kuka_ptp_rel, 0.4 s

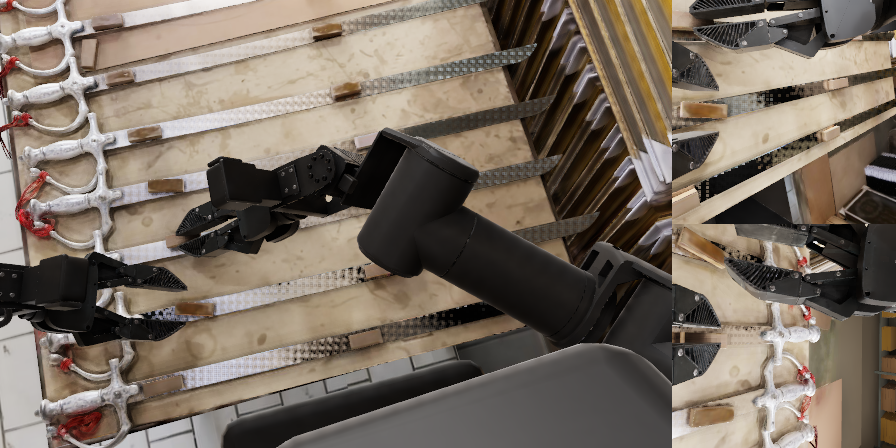R joints -21 -12 48 -96 5 33 50, 368 177 34, 1 81 -59, 100 -1 1, 15. L joints -10 73 -40 -107 18 -6 -60, 279 206 50, -15 -70 -70, -98 20 0, 39. Camera 151 32 802, 24 -5 -97, -21 -98 0

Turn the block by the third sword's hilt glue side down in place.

R: PTP_REL {A1 -0.14, A2 -0.20, A3 0.25, A4 0.35, A5 -0.41, A6 -0.35, A7 -0.31}
R: GRIP(0.0)
L: PTP_REL {A1 -0.15, A2 -0.21, A3 -0.16, A4 0.23, A5 -0.40, A6 -0.06, A7 -0.14}
L: GRIP(40.0)
